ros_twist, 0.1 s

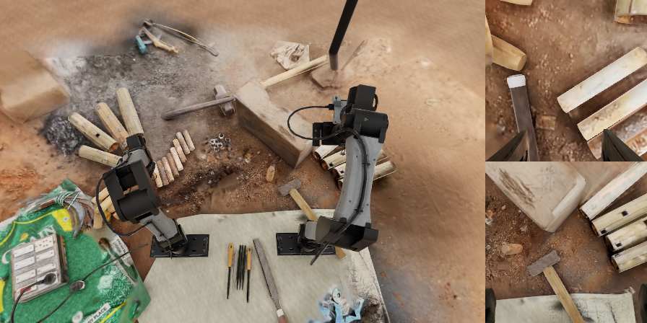R 268 -279 403, 45 -2 -89, -4 -100 0, 98. L 260 403 121, 6 36 -93, 98 -18 -1, 49. Camera -158 -1 1064, 46 0 -89, -2 -100 0

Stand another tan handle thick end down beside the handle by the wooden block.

right_twist: {linear: {x: 0.000, y: 0.000, z: 0.000}, angular: {x: 0.00, y: 0.00, z: 0.00}}
right_gripper: {position: 0.098}
left_twist: {linear: {x: -0.170, y: 0.122, z: -0.023}, angular: {x: -0.03, y: 0.12, z: 0.89}}
left_gripper: {position: 0.048}
